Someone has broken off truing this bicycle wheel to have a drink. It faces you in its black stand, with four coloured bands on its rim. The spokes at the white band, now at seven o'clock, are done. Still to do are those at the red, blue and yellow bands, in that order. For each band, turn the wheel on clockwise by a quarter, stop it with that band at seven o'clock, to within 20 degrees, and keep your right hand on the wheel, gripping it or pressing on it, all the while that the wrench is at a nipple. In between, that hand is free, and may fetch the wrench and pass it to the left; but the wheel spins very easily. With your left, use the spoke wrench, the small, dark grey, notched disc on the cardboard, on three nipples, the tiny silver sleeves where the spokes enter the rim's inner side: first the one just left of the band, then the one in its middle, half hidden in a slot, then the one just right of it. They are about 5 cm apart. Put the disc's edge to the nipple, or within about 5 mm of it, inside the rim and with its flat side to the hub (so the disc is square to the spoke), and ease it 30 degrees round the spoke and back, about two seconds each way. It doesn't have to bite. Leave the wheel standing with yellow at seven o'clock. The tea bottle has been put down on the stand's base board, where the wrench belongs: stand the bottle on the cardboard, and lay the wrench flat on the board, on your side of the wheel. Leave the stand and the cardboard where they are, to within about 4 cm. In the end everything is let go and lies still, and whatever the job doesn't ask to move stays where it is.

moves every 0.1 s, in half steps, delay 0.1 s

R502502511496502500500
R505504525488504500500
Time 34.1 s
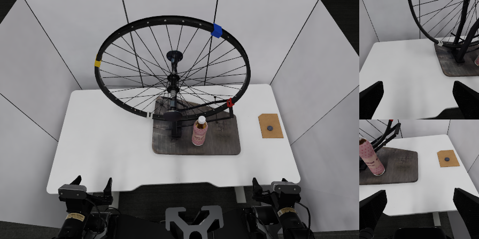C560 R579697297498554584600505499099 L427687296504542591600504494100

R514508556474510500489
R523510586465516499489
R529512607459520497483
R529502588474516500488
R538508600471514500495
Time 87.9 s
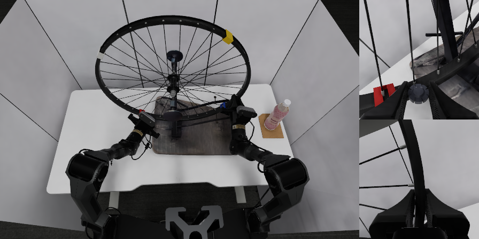C560 R559688384502488599594534502013 L465724380529540587579541454028

R497494501 L494486506500506500490
R497494501 L492486505
R497494501 L494486506503496499490
R499494502 L493486507507490497490
R499494502 L491486506508486498490
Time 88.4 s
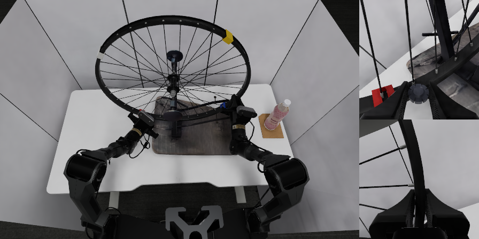C560 R559688384502488599594534502013 L465724380532541585578540452028

R497494501 L495490504511482498490
R497494501 L499492502513480499490
R497494501 L500498500514478500490
R500494500 L499502497514476500490
R499494502 L499502497514476500490
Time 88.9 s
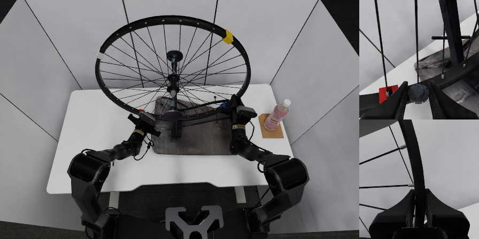C560 R559688384502488599594534502013 L465723381520534592584542466028

R499494502 L499502497513476501490
R497494501 L499502497513476501490
R497494501 L498500499513474501490
R497494501 L496496502513474501490
R497494501 L496494502514474500490
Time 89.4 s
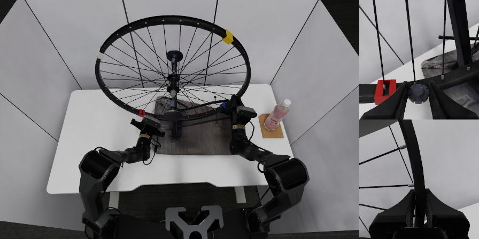C560 R559688384502488599594534502013 L466724380507529596588543481028

R499494502 L496492502514474500490
R500494500 L498492503514476500490
R499494502 L498492503513478501490
R497494501 L496492502512480503490
R497494501 L497494501509486504490
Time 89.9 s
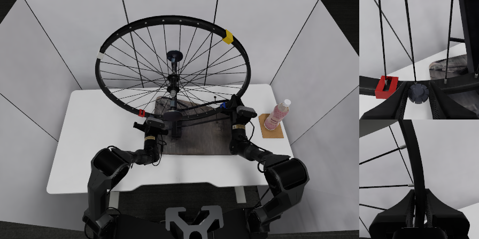C560 R559688384502488599594534502013 L466724380490521597590543500028

R497494501 L497494501508490503490
R499494502 L499492494506494502490
R500494500 L499490490
R497494501 L499490476501504503490
R497494501 L496488462496512502490
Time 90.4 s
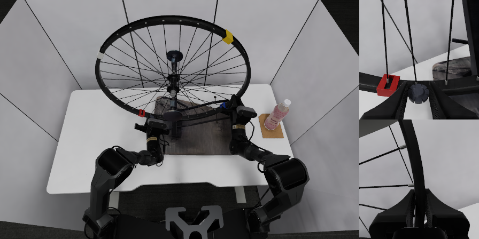C560 R559688384502488599594534502013 L467724379487519597590544503028

R497494501 L494488461493514503490
R499494502 L497490467494516501490
R499494502 L499496480496512502490
R499494502 L498498489497506501490
R497494501 L498498496
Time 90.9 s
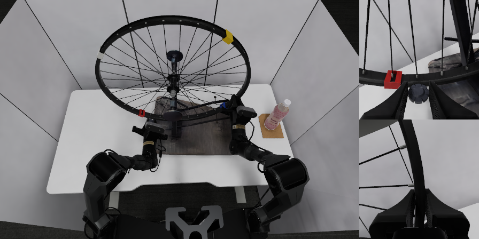C560 R559688384502488599594534502013 L467722373496522597589544494028

R497494501 L495498497
R497494501 L494498498
R497494501 L494498498
R499494502 L494500498
R500494500 L497500498
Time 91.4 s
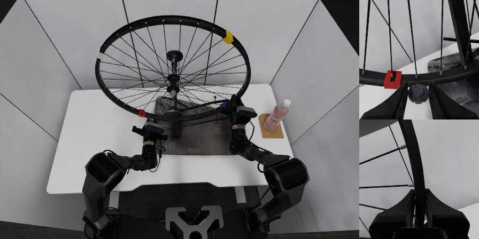C560 R559688384502488599594534502013 L466722373496522597590544494028

R500494500
R497496501
R497494501
R497494501
R499494502
R500498500 L491496499500500504490
R502502501 L485490497500500507490
R500500500500500500525 L467478496499502516490
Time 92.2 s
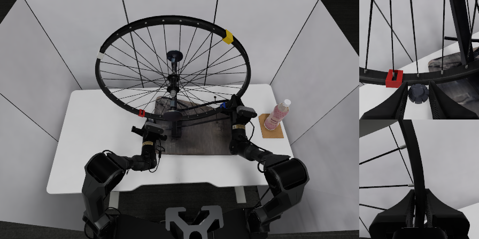C560 R559688384502488599594534502013 L465722373495522597589545494028

R498498499500500500525 L456470495498504525490
R499500490500500496515 L445462493496504533490
R502506482499502494500 L439460492496504536490
R499496464500500488500 L440462490496506536490
R499486447502500482500 L443464492494506534490
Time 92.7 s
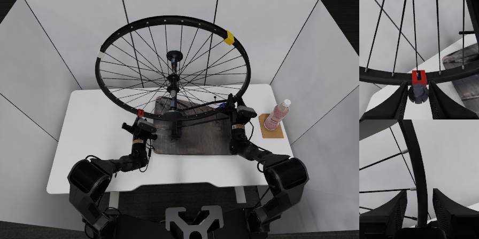C560 R558688383500488599593537504037 L453713371492522597579561492028

R491454437508498469500 L459474493494504527490
R484430433512494455500 L474482495496504521490
R472398439518492443500 L488494497497502512490
R449376446520486432500 L496500500497502505490
R445374460520488425500
